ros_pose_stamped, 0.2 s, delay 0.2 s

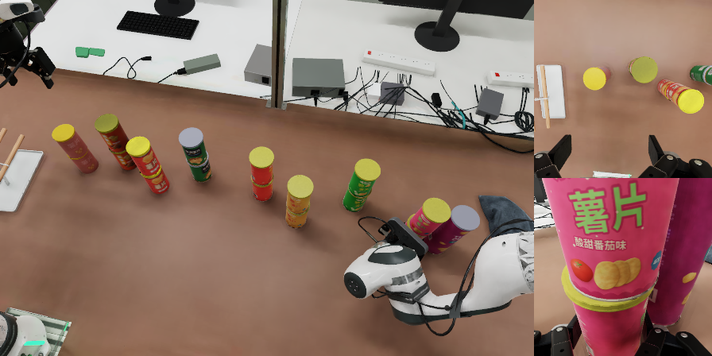R 522 -513 39, 69 -56 -46, -63 -78 -1, 67. L 541 525 444, -7 0 -100, 9 -100 0, 88. Camera 34 -155 1083, 49 10 -86, 20 -98 0
right_pose: {position: {x: 0.5219, y: -0.5127, z: 0.0387}, orientation: {x: 0.805, y: -0.288, z: 0.490, w: 0.171}}
right_gripper: {position: 0.0667}
left_pose: {position: {x: 0.5406, y: 0.5250, z: 0.4443}, orientation: {x: -0.998, y: -0.044, z: 0.037, w: 0.000}}
left_gripper: {position: 0.0881}

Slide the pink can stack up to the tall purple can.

right_pose: {position: {x: 0.5186, y: -0.5184, z: 0.0387}, orientation: {x: 0.801, y: -0.304, z: 0.483, w: 0.183}}
right_gripper: {position: 0.0268}
